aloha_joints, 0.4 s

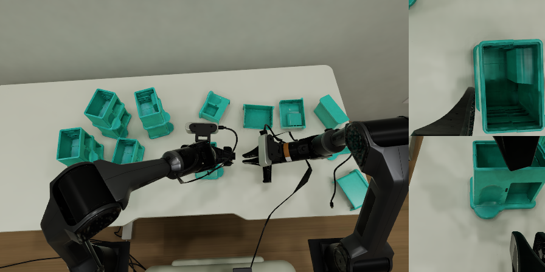R joints 6 126 -45 -90 -58 13, 283 -99 78, 4 85 -52, 100 -3 1, 13. L joints -52 112 -66 30 36 -73, 286 23 112, 34 -5 -94, -5 -100 4, 93. Camera 25 8 852, 40 3 -91, -1 -100 -4
[-0.909, 1.955, -1.146, 0.518, 0.634, -1.279, 0.93, 0.101, 2.199, -0.777, -1.563, -1.007, 0.225, 0.13]

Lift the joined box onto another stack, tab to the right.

[-0.901, 1.987, -1.204, 0.496, 0.706, -1.259, 0.94, 0.089, 2.186, -0.756, -1.587, -1.015, 0.232, 0.12]
